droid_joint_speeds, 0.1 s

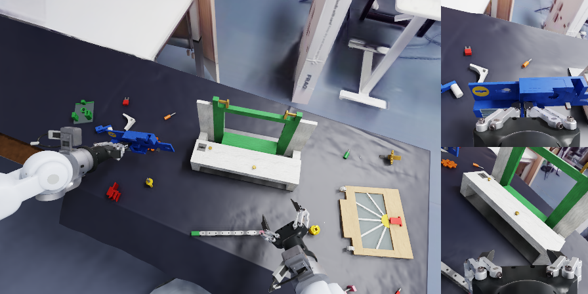R joints -68 29 7 135 27 -41 1, 428 -139 125, 74 37 -56, 64 -65 42, 90. L joints 99 -3 -45 -118 -110 18 -29, 487 357 111, 68 -11 -72, 6 -98 21, 6. Camera 198 -45 898, 42 14 -90, 31 -95 0

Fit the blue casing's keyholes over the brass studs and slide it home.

[0.97, -0.32, -0.55, 0.00, -0.78, 0.19, -1.08, 0.00, 0.38, 0.97, -0.32, -0.09, -0.98, -0.43, 0.25, 1.00]
